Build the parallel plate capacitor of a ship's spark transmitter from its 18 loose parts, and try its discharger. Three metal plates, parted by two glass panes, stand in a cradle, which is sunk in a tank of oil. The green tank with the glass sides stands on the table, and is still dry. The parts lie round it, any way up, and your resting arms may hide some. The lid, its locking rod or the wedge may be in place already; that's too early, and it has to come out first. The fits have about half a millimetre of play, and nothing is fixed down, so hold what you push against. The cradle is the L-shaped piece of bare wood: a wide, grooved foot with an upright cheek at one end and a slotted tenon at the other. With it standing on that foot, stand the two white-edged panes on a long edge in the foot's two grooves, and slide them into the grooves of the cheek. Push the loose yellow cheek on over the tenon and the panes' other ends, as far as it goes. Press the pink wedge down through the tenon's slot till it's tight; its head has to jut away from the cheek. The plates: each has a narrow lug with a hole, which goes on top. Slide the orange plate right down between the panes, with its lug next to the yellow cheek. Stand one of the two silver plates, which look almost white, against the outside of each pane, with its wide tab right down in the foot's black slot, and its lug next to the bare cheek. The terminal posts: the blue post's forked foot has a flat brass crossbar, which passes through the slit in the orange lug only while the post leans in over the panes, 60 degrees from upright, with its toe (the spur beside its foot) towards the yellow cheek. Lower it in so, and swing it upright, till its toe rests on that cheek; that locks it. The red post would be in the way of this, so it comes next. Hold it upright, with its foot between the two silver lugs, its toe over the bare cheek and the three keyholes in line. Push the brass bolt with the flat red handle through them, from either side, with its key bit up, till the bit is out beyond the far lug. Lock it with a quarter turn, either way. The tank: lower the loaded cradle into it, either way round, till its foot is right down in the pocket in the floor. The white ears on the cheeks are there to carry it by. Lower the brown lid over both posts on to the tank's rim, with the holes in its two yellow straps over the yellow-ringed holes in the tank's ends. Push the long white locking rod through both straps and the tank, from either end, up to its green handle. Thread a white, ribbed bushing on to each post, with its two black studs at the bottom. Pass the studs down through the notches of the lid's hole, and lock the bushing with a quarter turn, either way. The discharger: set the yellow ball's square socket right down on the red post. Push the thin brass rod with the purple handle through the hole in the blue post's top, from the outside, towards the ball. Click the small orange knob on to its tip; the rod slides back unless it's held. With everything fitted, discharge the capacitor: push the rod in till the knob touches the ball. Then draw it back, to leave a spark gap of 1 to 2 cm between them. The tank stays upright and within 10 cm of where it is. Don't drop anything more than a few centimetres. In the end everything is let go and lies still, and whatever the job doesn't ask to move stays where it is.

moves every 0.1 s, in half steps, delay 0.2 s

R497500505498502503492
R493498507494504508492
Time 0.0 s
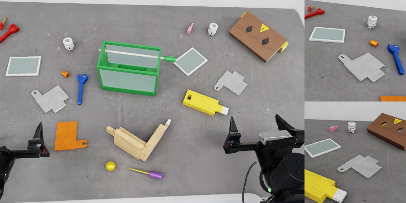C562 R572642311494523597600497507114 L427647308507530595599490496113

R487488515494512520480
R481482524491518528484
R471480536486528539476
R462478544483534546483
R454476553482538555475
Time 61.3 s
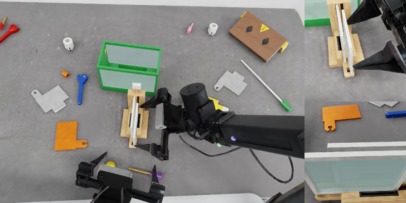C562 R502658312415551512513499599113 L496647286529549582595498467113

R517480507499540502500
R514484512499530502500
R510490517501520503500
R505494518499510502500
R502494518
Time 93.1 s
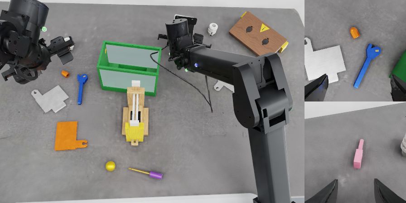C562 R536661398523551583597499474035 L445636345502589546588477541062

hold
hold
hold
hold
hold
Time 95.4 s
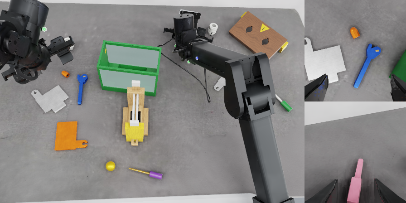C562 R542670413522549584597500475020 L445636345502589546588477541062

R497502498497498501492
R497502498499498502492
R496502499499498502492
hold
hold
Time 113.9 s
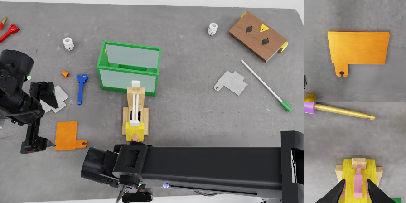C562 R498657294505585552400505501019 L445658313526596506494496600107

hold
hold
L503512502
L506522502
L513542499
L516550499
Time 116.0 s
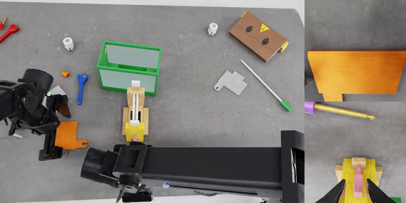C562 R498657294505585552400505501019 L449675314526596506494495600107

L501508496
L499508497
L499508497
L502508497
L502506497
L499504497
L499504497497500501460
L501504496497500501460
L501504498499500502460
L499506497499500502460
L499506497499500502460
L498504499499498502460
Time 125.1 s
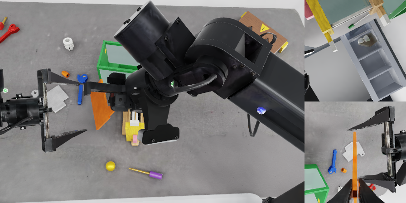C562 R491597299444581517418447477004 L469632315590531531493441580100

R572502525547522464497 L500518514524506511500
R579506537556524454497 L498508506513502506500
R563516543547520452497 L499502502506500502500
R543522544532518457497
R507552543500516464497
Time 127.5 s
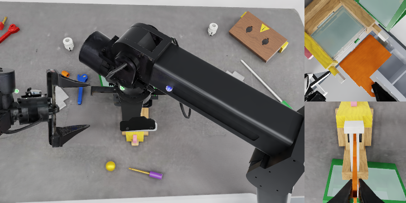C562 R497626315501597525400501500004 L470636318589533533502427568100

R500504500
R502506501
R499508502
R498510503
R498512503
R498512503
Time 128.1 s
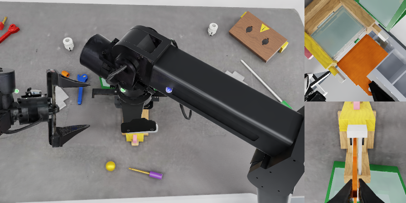C562 R498628315502597525400502500004 L470637318589533533502427568100

R498514503
R499514502
R499516502
R500516500
R500512500
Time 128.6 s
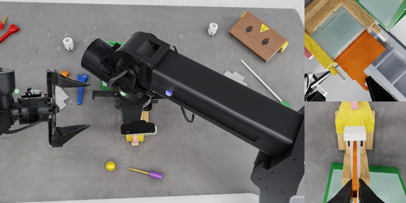C562 R497631315501597526400501501004 L470636318589533533502427568100

R500512500
R500514500500498500497
R500514500
R500514500
R500514500
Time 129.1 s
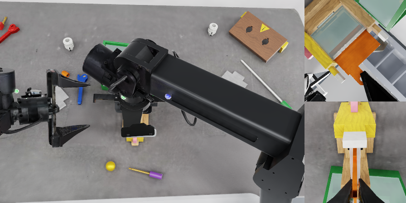C562 R497634315501597526400501500004 L470636318589533533502427568100

R500514500
R499514502
R499514502
R500514500
R500514500
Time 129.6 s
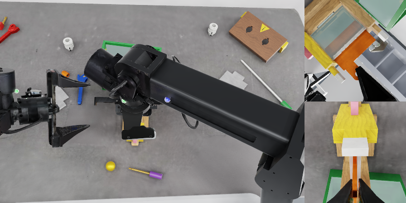C562 R497637315501597526400501500004 L470636318589533533502427568101

R500514500
R499514502
R499514502
R500514500
R500514500
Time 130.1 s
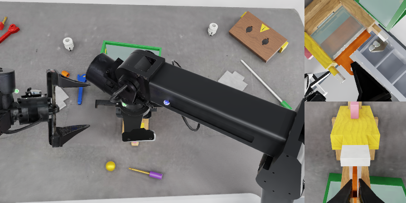C562 R497640315501597526400501500004 L470636318589533533502427568101

R499514502
R499516502
R500514500
R500514500
R499514502
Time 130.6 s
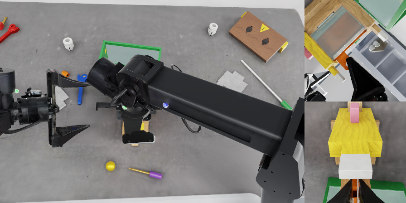C562 R498643315501597526400501500004 L470636318589533533502427568101

R499512502
R499508502
R500508500
R500508500
R499504502
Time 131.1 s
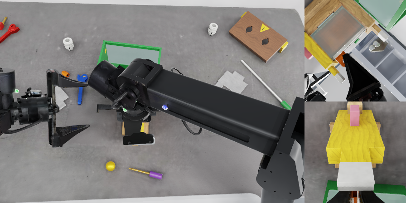C562 R498645315501597526400501500004 L470636318589533533502427568101

R499504502
R500504500
R499504502
R499504502
R500504500
R500504500
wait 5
R500500500
R500500500500500500514
R500500500500500500509
R500500500500500500505
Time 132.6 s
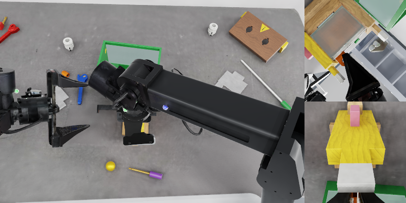C562 R498646315501597526400501500006 L470637318589533533502427568101

R499494502
R499494502
R501496503
R502492501
R501486498
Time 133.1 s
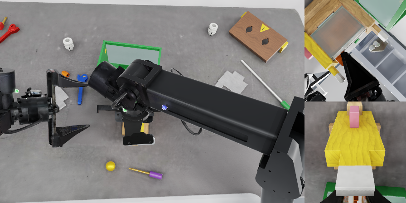C562 R497646315501597525400501500013 L470637318589533533502427568101

R504470498502502501500
R508458498502506501500
R529452508501522503521
R546452517498536503521
R572462533495556507531
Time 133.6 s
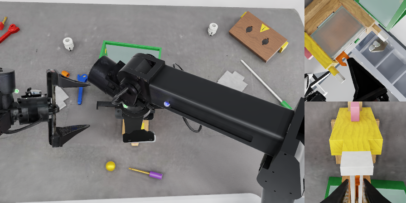C562 R498640315501597525400500504022 L470637318589533533502427568101

R587472543496568509522
R596480547495578511531
R598486548494580513522
R596488547494582513531
R595486548494582513522
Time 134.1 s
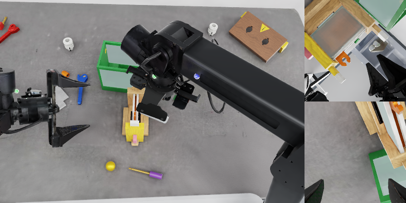C562 R518634327507598520416495555072 L470637318589533533502427568101

R594494547495582514515
R594508547494582513505
R593528549494582513500
R591538551494582513500
R589546554495582514500
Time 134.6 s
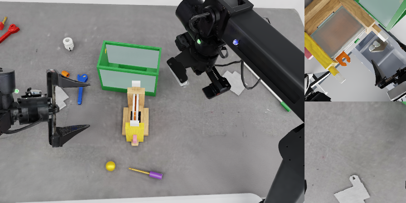C562 R541635340508599510469493595097 L470637318589533533502427568101

R588550555497582512500
R588550555498582513500
R588550555498582513500
R579544551499572512500
R569538545499564509500
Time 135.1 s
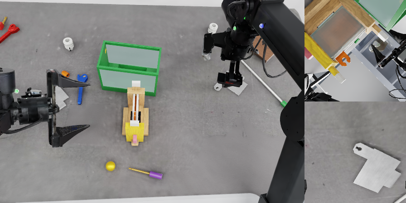C562 R564647354503600500535499594097 L470637318589533533502427568101

R546526532500546507500
R529518522500532507500
R508506513501516506500
R499502504501506503500
hold
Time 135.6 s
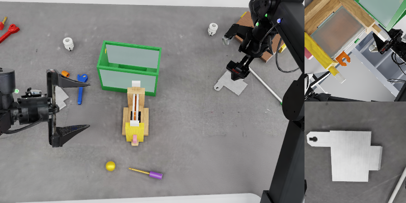C562 R576653361498600499564502577097 L470637318589533533502427568101

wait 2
R499510502
R499522502
R499542502
R501550506
R501538506
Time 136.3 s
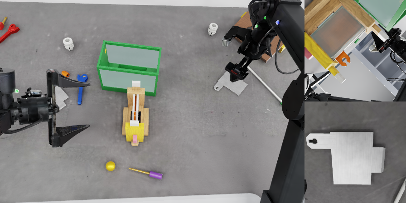C562 R575657360498600498565503576097 L470637318589533533502427568101

R501530506
R501530506
R501528506
R501520506
R501516506
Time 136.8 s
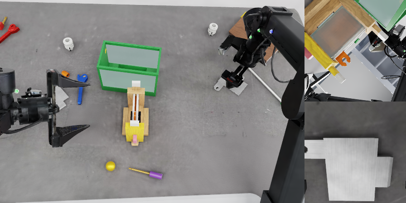C562 R575666360498600498565503576097 L470637318589533533502427568101

R501516503
R501518503
R501516503
R499516504
R501516503
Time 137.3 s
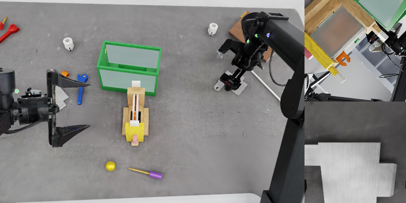C562 R575669361498600498565503576097 L470637318589533533502427568101

R501512503
R501508503
R501506503
R501506503
R501506503
R501506503
R501506503
R501506503
R501506503
R501504503
R501504503500502500460
R500504500500502500460
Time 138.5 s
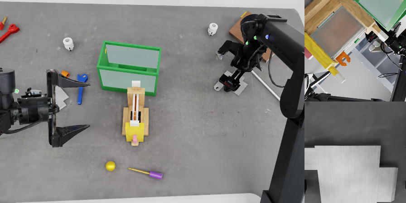C562 R576670361498600499565502576097 L470637318589533533502427568101

R496504495499500502460
R497502493497500501460
R497504493497500501460
R497504493497500501460
R497502493
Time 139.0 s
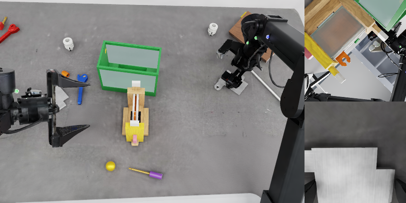C562 R576670362498600501565500576076 L470637318589533533502427568101

R497502493
R497504493
R497504493
R497504493
R497504493
R498504492
R498502492
R497494493 L510492500504502508490
R496486492 L520484499507504515490
R482468480494504505490 L540466498516508530475
R469450474492506512490 L557456495521510544480
R442430458489512524490 L568442489530514559470
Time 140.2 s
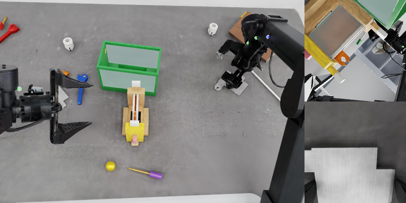C562 R576670360497600498566503575076 L474633318586539532511424564082

R420420443486516531490 L571436481533514569479
R401418425478520539490 L569434477535514573469
R393422415475522541490 L565436479534514574478
R391422411473524542490 L551448482531512565480
R390420413473524542490 L538458483528510558490
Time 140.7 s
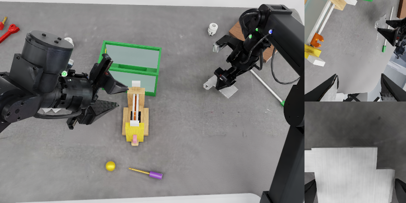C562 R559655348472595487571530564076 L496614313565567536557426535032

R390418417475526544490 L520474489519504542495
R390418417475526544490 L511484495514502529500
R390418420475526544490 L498496499508500517500
R392420424477526545490 L494500501503500509500
R404426432479522541490 L493502503
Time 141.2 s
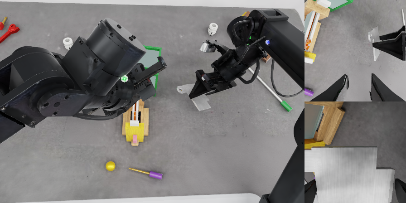C562 R535639329439576477565564540076 L504607310547577543578441521023

R414430438481520538490 L495502504
R438444455485514529490 L495502504
R459456472491510520490 L495502504
R481474489497506512490 L498502503
R492482497501502506490
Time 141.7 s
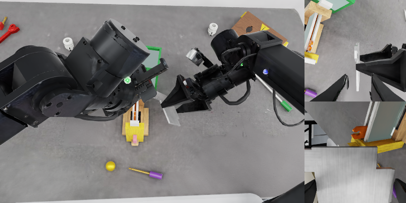C562 R518629315420555476551584520076 L503607310545578543579443521023

R496484499
R498486499
R498486499
R498486499
R498488499
R498492499
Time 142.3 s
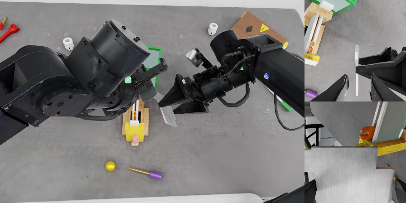C562 R518628315419553477550585518076 L503607310545578544579443521023

R498496499
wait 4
L504508505
L508516510
L513526516
L515530517
L516526516
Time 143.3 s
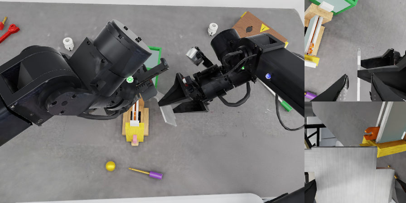C562 R518627315418553477549585519076 L504610312544578544580443521023

L512516511
L512512508
L511514505
L511516505
L511514505
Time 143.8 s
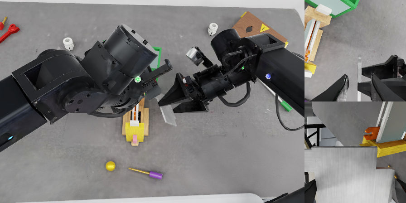C562 R518627315418553477549585519076 L506614315544578545580443521023

L508510503
L509510501
L511512502
L509508501498502499477
L506504499498502499477
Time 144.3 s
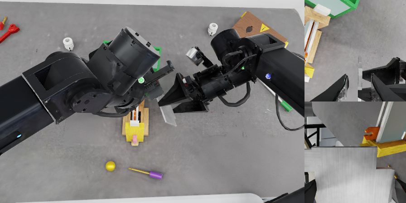C562 R518627315418553477549585519076 L507617316544578545580443521023

L504502498498502499492
hold
hold
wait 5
R500500500500500500517
R500500500500500500517
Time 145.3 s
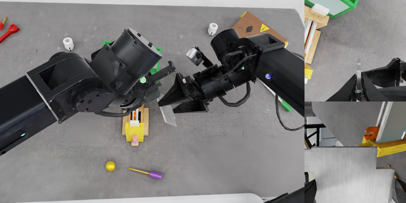C562 R518627315418553477550585519076 L508617316544578544580443521004

R502500501500500500514
R502504501 L499496502
R503504499 L499496502
R503504499 L499496502
R503504499 L501496503
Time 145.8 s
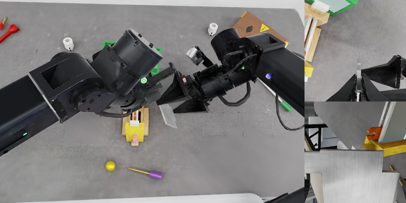C562 R517626315418552477549585519091 L508618316544579543580444521004

R511498502 L501496503
R518494505
R529480503504496498500
R536470498507492497500
R528460470519480496500
R516456448529468493500
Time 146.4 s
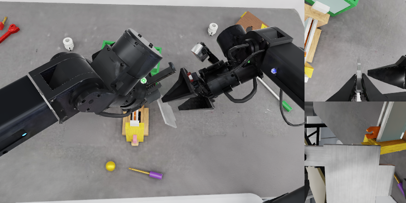C562 R522622316419554477549584523091 L508618316544579543580444521004

R502452419546454493500 L488496511502498501497
R491454399556446492500 L474494521502496504497
R493458393562442494500 L441490540506490509497
R502462397564444495500 L419486551510488514497
R515464404563444500500 L392482559511484520497
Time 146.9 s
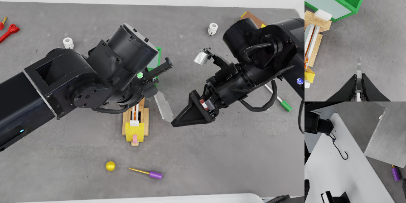C562 R521609296431567473535564568091 L503617320542578546580444522004

R523466407564444502500 L377482559510484524497
R534468412564444505500 L391500546504490529497
R543468416566446506500 L412520532495496533497
R541480441563452504500 L460562512481508535497
R533490467559458502500 L493592500470516540497
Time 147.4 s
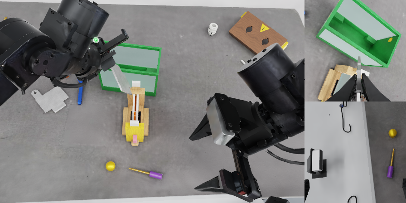C562 R527599270439577482492517598091 L479614334521581555586457529004

R502512511553470490500 L522610486464522538497
R477528545550480481500 L536612476462524537497
R441548579548492470500 L534590475471518528497
R422560592547500464500 L526568476478512521497
R410568596549502463500 L516536484488506514497
